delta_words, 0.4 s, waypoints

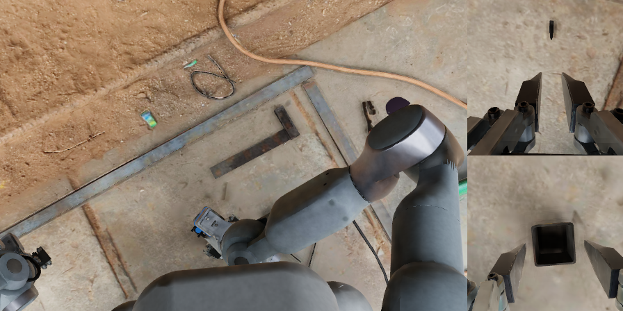R -37 1403 123, -21 97 16, 60 0 80, 58. L -410 1326 51, -9 99 11, 76 -1 65, 18. Camera 1436, 0 98 21, 100 0 0

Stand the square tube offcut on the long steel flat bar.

R down 2 tipaway 0 close 58 L right 0 open 1
